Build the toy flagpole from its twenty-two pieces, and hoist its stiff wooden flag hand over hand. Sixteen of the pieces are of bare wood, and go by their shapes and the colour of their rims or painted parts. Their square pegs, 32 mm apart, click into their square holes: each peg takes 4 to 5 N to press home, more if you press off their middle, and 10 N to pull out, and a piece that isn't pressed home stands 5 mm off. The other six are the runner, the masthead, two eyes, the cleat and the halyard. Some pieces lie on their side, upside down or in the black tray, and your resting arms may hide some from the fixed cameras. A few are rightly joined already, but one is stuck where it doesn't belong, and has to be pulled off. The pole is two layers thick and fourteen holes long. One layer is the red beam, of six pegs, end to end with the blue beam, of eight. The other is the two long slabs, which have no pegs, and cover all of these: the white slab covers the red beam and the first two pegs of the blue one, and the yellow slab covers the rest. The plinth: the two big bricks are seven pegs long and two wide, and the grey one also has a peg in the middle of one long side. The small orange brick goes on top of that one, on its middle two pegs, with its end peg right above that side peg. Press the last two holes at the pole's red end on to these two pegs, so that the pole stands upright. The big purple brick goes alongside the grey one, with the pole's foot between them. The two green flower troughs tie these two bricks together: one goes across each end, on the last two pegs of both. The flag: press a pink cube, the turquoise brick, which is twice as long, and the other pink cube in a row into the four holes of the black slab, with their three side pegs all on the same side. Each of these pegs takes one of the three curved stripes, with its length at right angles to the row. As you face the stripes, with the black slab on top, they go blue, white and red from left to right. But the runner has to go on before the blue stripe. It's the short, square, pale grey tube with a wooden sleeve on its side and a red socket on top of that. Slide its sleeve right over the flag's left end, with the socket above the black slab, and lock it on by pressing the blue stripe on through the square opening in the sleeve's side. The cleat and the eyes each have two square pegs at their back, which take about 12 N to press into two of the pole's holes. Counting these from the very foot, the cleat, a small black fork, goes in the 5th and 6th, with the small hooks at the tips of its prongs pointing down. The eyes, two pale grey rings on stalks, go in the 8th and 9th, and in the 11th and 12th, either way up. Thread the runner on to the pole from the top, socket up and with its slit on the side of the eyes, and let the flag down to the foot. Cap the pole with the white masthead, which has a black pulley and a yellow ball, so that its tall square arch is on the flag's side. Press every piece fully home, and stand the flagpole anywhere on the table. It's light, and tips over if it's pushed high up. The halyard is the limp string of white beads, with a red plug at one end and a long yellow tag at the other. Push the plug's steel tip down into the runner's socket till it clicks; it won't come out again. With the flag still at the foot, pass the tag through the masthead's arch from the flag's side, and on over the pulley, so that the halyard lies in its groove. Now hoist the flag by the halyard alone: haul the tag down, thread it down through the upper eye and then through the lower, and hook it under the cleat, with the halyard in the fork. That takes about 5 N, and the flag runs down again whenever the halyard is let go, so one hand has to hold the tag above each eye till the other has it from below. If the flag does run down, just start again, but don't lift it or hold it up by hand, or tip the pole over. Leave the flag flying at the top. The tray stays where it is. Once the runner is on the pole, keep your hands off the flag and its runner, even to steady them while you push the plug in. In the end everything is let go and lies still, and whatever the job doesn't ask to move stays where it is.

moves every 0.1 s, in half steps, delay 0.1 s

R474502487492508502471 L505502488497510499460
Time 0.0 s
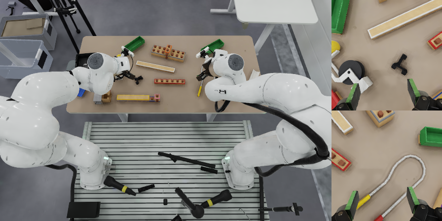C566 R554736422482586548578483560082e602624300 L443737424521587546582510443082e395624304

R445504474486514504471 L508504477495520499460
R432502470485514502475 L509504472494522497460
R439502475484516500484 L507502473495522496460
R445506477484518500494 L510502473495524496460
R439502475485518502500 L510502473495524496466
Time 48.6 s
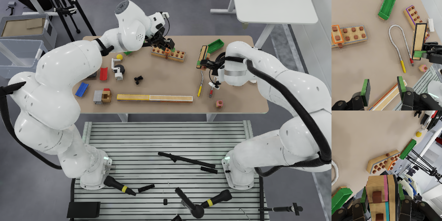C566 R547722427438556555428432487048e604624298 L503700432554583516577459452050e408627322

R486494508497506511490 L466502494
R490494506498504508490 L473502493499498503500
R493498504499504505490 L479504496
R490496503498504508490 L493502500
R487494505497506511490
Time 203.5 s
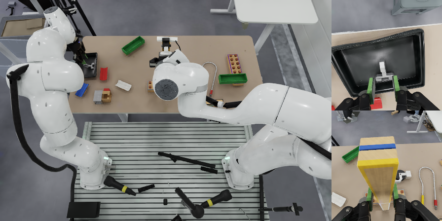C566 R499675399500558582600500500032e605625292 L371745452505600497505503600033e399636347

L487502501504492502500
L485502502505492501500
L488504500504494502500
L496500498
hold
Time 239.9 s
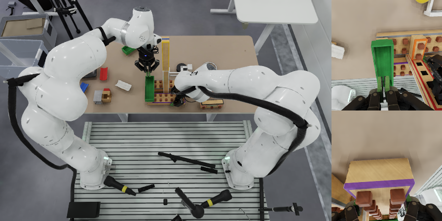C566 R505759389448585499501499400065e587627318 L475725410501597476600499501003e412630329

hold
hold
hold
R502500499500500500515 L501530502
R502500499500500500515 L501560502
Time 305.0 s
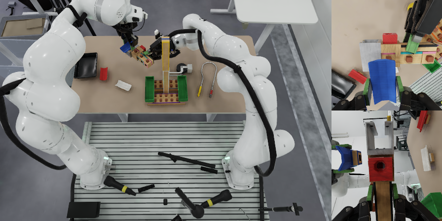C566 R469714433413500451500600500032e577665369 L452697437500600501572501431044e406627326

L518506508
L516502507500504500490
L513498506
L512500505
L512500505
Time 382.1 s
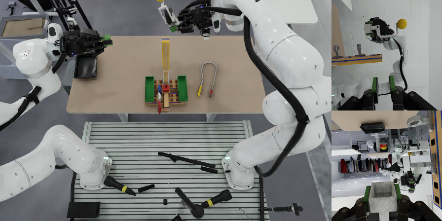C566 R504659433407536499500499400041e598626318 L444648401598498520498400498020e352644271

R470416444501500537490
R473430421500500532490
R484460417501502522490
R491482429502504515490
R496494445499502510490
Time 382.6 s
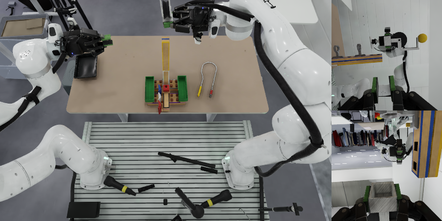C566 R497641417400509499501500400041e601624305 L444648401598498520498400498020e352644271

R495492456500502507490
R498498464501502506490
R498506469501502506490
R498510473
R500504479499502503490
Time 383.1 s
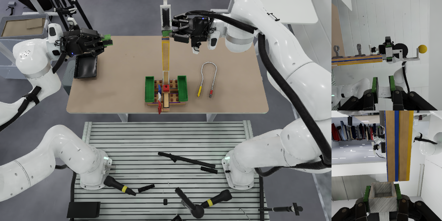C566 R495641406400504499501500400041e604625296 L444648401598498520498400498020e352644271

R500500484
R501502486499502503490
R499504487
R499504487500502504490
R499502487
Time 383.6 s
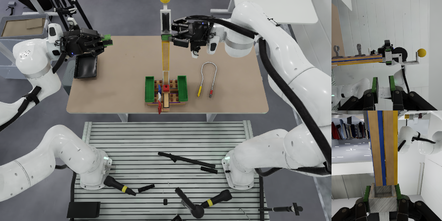C566 R495641402400502499501500400041e605625292 L444648401598498520498400498020e352644271

R501502490
R502500496
hold
hold
hold
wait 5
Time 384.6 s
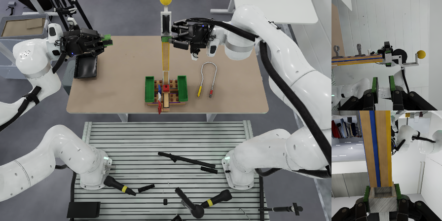C566 R495641400400501500500500400041e606625291 L444648401598498520498400498020e352644271

R497506499501500497490
R494510501502500492490
R494514501501500490490
R495512503499502491490
R498512504
R498512501
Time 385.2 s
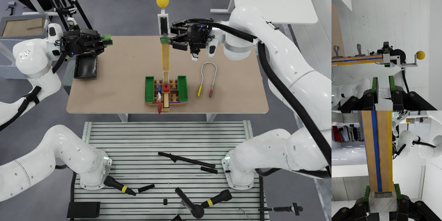C566 R494644401400506501499501400041e606625291 L444648401598498520498400498020e352644271

R500514500
R500518500
R501518502
R500522500
R500528500
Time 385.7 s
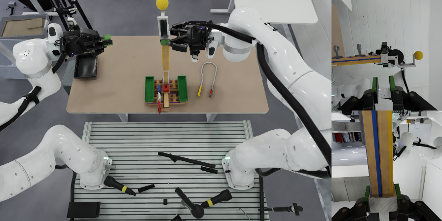C566 R494646401400506501499501400041e606625291 L444648401598498520498400498020e352644271

R500536500
R500544500
R498540501
R499532503
R499534503
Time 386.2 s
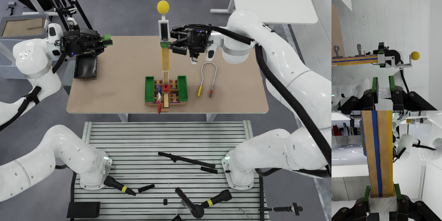C566 R494650400400505501499501400041e606625291 L444648401598498520498400498020e352644271

R501532502
R500532500
R500538500
R500540500
R500500500500500500490
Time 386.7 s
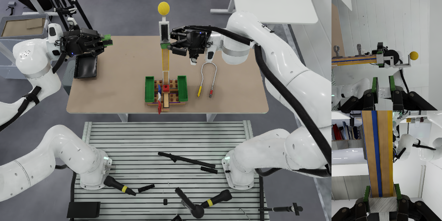C566 R494651401400504501499501400041e605625292 L444648401598498520498400498020e352644271

hold
hold
hold
R500500500500500500516
R500500500500500500516
R500500500500500500516
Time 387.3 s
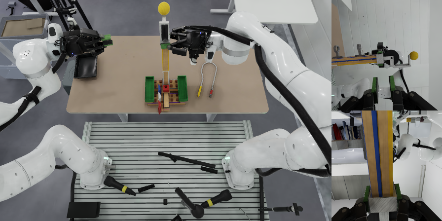C566 R494651401400504501499501400044e606625292 L444648401598498520498400498020e352644271

R500500500500500500510
hold
hold
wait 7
R530500499
R559498498
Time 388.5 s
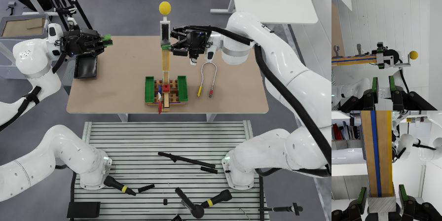C566 R495651401400504501499501400057e606625291 L444648401598498520498400498020e352644271

R570498497
R564504495507498496500
R561514497513496495500
R548510500510498497500
R531518498519496493478
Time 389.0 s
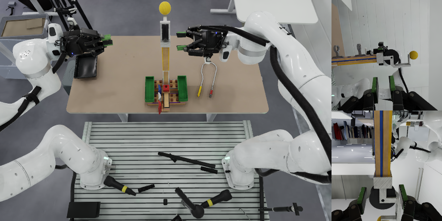C566 R511651401400505501499506400057e609626286 L444648401598498520498400498020e352644271

R512528497531494486478
R518532503536494486481
R522532506537494488490
R518534503534492487500
R518534503532490488500
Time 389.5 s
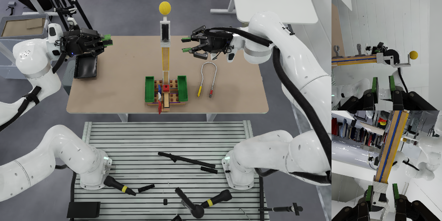C566 R516658401401516499506536407034e609626286 L444648401598498520498400498020e352644271

R521532504534490487500
R521532504534490487500
R518532503534488487500
R518532503533488490500
R519534505532486488500
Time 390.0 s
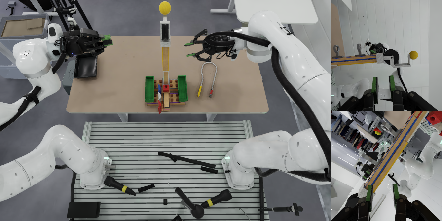C566 R521666401404527497520562424034e609626287 L444648401598498520498400498020e352644271

R521534504532486488500
R520530502532484488500
R521532504533484490500
R521532504531484489500
R519532505531484489500
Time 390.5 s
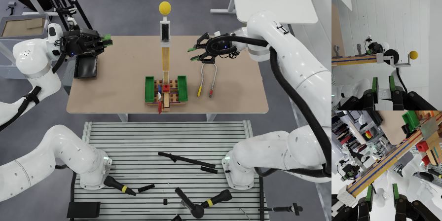C566 R526675402408538495536580451034e608626289 L444648401598498520498400498020e352644271

R519532505531482489500
R519534505531480489500
R521534504531480489500
R521532504532480491500
R520530502530478492500
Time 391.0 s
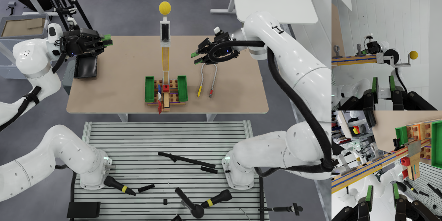C566 R531683402413549492550585484034e608625292 L444648401598498520498400498020e352644271

R521534504529478490500
R518532503524480490500
R516524504521484492500
R514520504518486494500
R506512503510492497500
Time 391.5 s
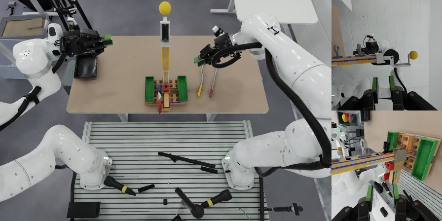C566 R536690403419557490556582514034e608625294 L444648401598498520498400498020e352644271

R504510502506492499500
R506512503510490497500
R511516503511490496500
R508514502511490496500
R507514500510490497500
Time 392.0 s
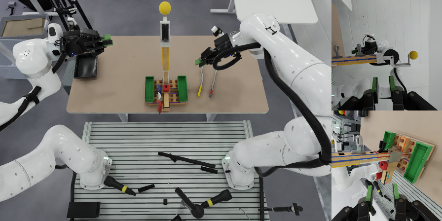C566 R538693403421560489556578527034e607625295 L444648401598498520498400498020e352644271

R505510501505494497500
R504504502
hold
hold
hold
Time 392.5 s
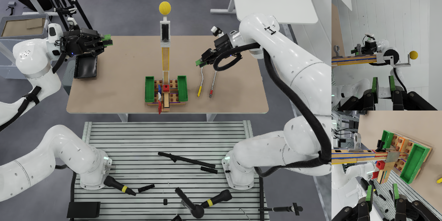C566 R539694403422562489556577531034e607625296 L444648401598498520498400498020e352644271

R507514500511488496500
R515528503524478493500
R519534505525474492500
R519532505524474493500
R519530505524472493500
R519530505524472493500
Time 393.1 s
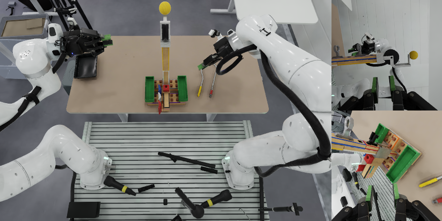C566 R543701404429569486551564557034e607625298 L444648401598498520498400498020e352644271

R519532505524472493500
R519532505524470493500
R519530505522470494500
R519530505520470495500
R519532505520468495500
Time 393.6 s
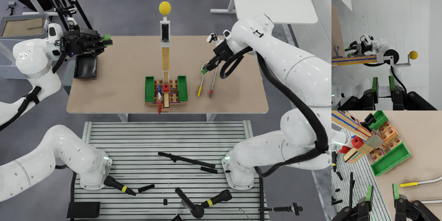C566 R548710404438576483534546582034e606624301 L444648401598498520498400498020e352644271

R521532504520468495500
R519530505520468495500
R519530505520468495500
R519530505518468494500
R519532505516468495500
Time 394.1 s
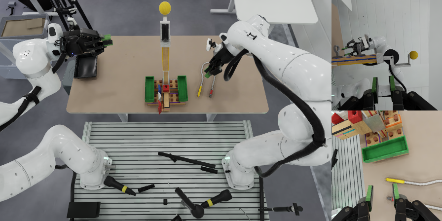C566 R553718405447583480508528596034e605624305 L444648401598498520498400498020e352644271

R520532507517466497500
R519532505517466497500
R521530504514466496500
R521530504514466496500
R519530505514464496500
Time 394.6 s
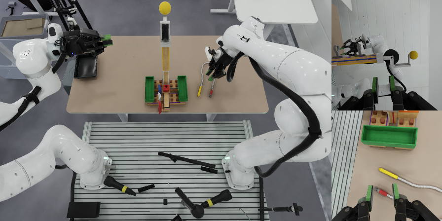C566 R558726406457587477477514596034e604625310 L444648401598498520498400498020e352644271

R519532505512464497500
R519532505510464497500
R520532507511464498500
R519530505511464498500
R518530503511464498500
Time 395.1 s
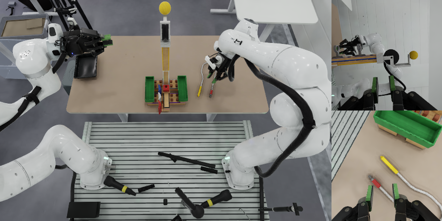C566 R563734407468591474446505584034e602625315 L444648401598498520498400498020e352644271

R521530504508464498500
R521532504508464498500
R519528505506466499500
R514524504504472500500
R511518503502478499500
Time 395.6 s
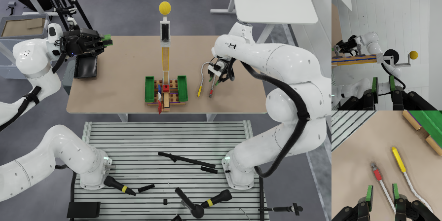C566 R568742407478593471421501562034e600626319 L444648401598498520498400498020e352644271

R506510503502488499500
R505508504502490499500
R506510503503486501500
R508514502503486501500
R508514502500486500500
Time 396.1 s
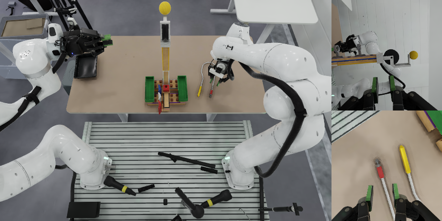C566 R570745408483594470413500550034e599626322 L444648401598498520498400498020e352644271

R510512501500484500500
R505508501500490500500
hold
hold
hold
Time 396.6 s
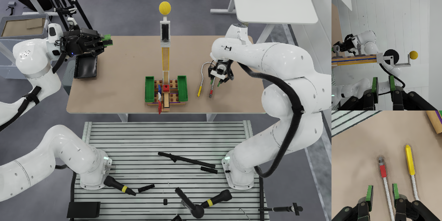C566 R571747408485594469410500543034e599627323 L444648401598498520498400498020e352644271

hold
R496520493500502500500
R493536488
R490540487500504500500
R491530492
R493520492
R493522492
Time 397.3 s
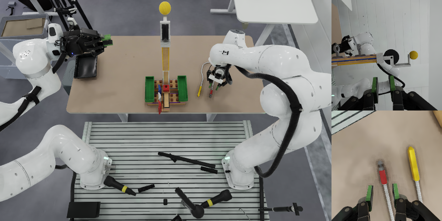C566 R570754405485594469410500544034e598627325 L444648401598498520498400498020e352644271

R493520495
R495512499
R496510498
R496512498
R495516496
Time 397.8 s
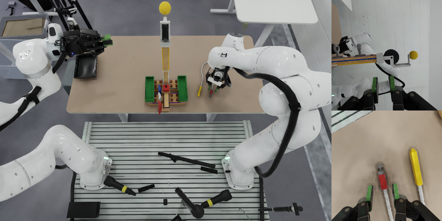C566 R569757404485594470410500545034e597628326 L444648401598498520498400498020e352644271

R495516496
R496510498501500502466
R497504499501500502466
R498500501501502502470
R499500498500500500479
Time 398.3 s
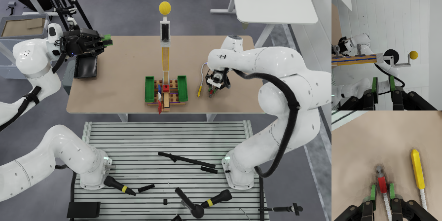C566 R569759404485594470410500544017e597628326 L444648401598498520498400498020e352644271

R501498497500500500487
R501500497500502500488
R500498500500502500488
hold
hold
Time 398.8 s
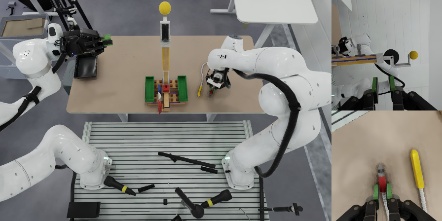C566 R569759403485594470411500545012e597627324 L444648401598498520498400498020e352644271

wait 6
R486458499508498498490
R474416499515498494490
R454412492527498487490
R445448488532500484490
R438478492536500482490
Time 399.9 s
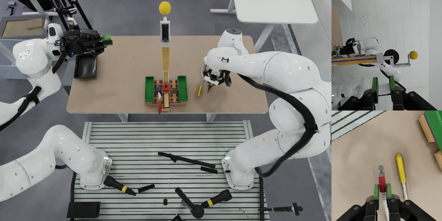C566 R562744403490598484410498544012e601625312 L444648401598498520498400498020e352644271

R441470497536500482490
R445454497537500483490
R444456495537498483490
R442460492537498483490
R442458492537500483490
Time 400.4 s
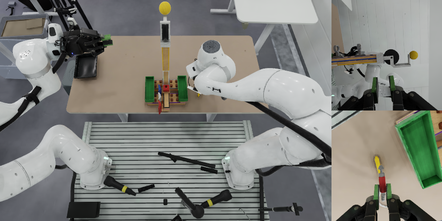C566 R545734402505598517409498542012e602625297 L444648401598498520498400498020e352644271

R445450488537500483490
R448446486537498483490
R450442481537498483490
R450438478538498485490
R451434471538496485490
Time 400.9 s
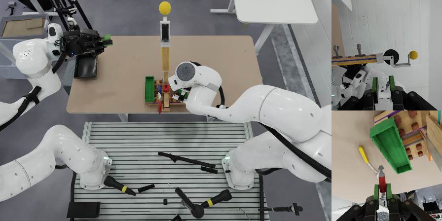C566 R530720397518586548408497540012e600626287 L444648401598498520498400498020e352644271

R452432470537496483490
R452432470537496483490
R448432470538496485490
R449446476533488490490
R450458481530478492490
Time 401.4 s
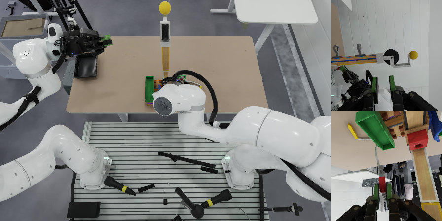C566 R517703388525562574406497533012e599628278 L444648401598498520498400498020e352644271

R458482492525470495490
R465496495521466497490
R472512500516464500490
R474516503515464503490
R475520505517464502490
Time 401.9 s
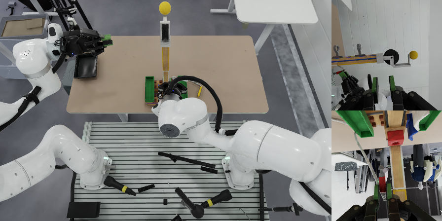C566 R506700386503545589400497505012e600631270 L444648401598498520498400498020e352644271

R476520507519464501490
R484512505512478500490
R490510506505490501490
R485508506504494500490
R483514507504492500490
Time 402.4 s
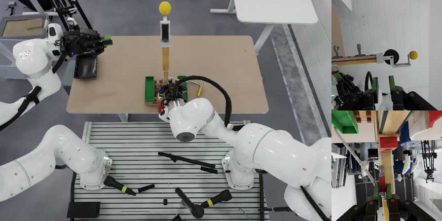C566 R503704387484535592401497484012e598633266 L444648401598498520498400498020e352644271

R487514510503494501490
R485510506503494501490
R486512504504494500490
R487512505504494500490
R490508506
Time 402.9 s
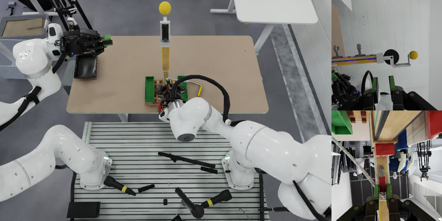C566 R500707389480532593402498480011e594633268 L444648401598498520498400498020e352644271

R492504502
R496502500
R496500498
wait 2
R495504503500498500490
R492508507500496500490
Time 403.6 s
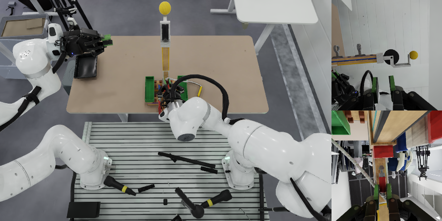C566 R500708389479531593402499479011e593632269 L444648401598498520498400498020e352644271

R492512507
R495512503
R496510498
R497510499
R498512501
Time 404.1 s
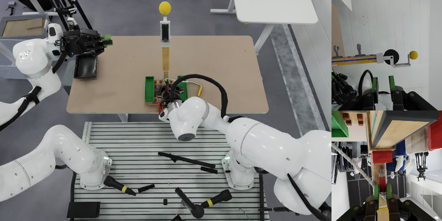C566 R499710390478531592403498477011e592632271 L444648401598498520498400498020e352644271

R498514501
R497514499
R498516501
R498516501
R498516501
